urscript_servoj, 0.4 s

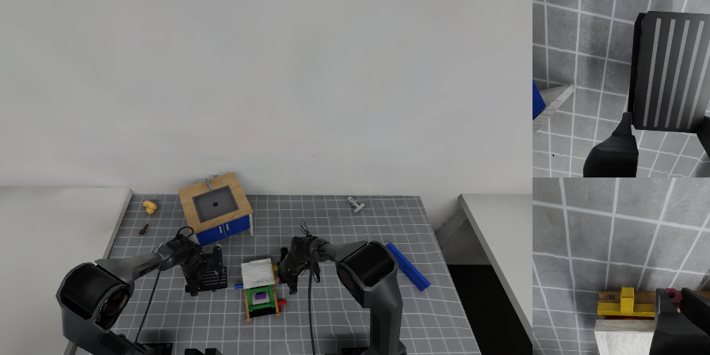R joints 34 112 -53 28 32 89, 243 -76 39, -5 26 -96, -99 -16 1, 16. L joints -27 98 -42 4 41 47, 226 191 78, -1 6 -100, -99 -16 0, 62. Camera -78 -27 965, 63 1 -78, 1 -100 0
servoj([0.5855, 1.9594, -0.9183, 0.4928, 0.5652, 1.5563]) # right
rq_move(214) # right
servoj([-0.4791, 1.7142, -0.7362, 0.0698, 0.7101, 0.8247]) # left
rq_move(97) # left

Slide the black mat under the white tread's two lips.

rq_move(255) # right
servoj([-0.5774, 1.7791, -0.8307, 0.0538, 0.7379, 0.7404]) # left
rq_move(202) # left
